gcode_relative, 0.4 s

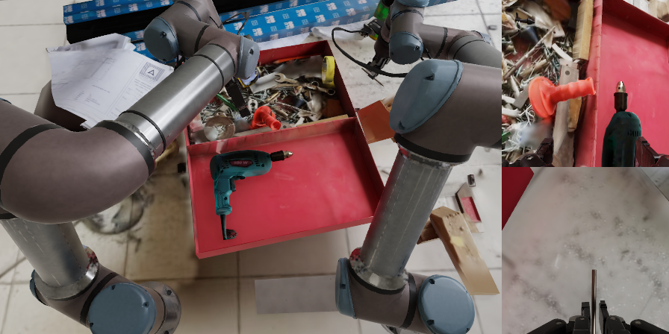R 706 -353 21, 0 0 -100, 64 -77 1, 13. L 496 76 164, -42 -33 -84, -84 -20 50, 87. Camera 3 56 944, 38 0 -92, -2 -100 -1

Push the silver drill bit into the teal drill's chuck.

T1 G91 G1 X-0.2 Y0.0 Z-3.8 A0.0 B0.0 C0.0 S13.4
T2 G91 G1 X0.0 Y0.0 Z0.0 A0.0 B0.0 C0.0 S87.6
